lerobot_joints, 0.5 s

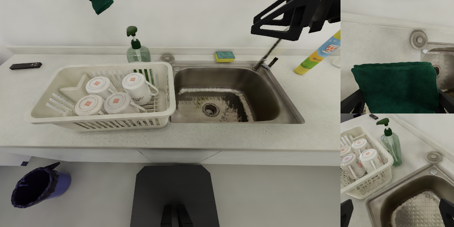R joints -73 68 61 -111 -102 16 44, 526 -188 302, 39 80 -45, 86 -49 -14, 99. L joints 105 -37 -94 64 115 28 -69, 740 246 312, 38 -30 -88, -1 -95 32, 77. Torso joints 78. Base. Camera 220 24 413, 51 -1 -86, -2 -100 0
{"right_j1.pos": -72.5, "right_j2.pos": 68.3, "right_j3.pos": 61.0, "right_j4.pos": -111.3, "right_j5.pos": -101.5, "right_j6.pos": 15.9, "right_j7.pos": 44.2, "right_grip.pos": 99, "left_j1.pos": 105.2, "left_j2.pos": -36.8, "left_j3.pos": -93.9, "left_j4.pos": 64.1, "left_j5.pos": 114.7, "left_j6.pos": 28.5, "left_j7.pos": -69.0, "left_grip.pos": 77, "t1.pos": 78.1, "forward.pos": 0.0, "left.pos": 0.0, "turn_left.pos": 0.0}

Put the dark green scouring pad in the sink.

{"right_j1.pos": -69.1, "right_j2.pos": 68.2, "right_j3.pos": 60.9, "right_j4.pos": -109.2, "right_j5.pos": -99.9, "right_j6.pos": 23.9, "right_j7.pos": 38.0, "right_grip.pos": 99, "left_j1.pos": 101.4, "left_j2.pos": -45.6, "left_j3.pos": -85.4, "left_j4.pos": 85.1, "left_j5.pos": 112.2, "left_j6.pos": 24.1, "left_j7.pos": -56.4, "left_grip.pos": 60, "t1.pos": 78.1, "forward.pos": 0.0, "left.pos": 0.0, "turn_left.pos": 0.0}
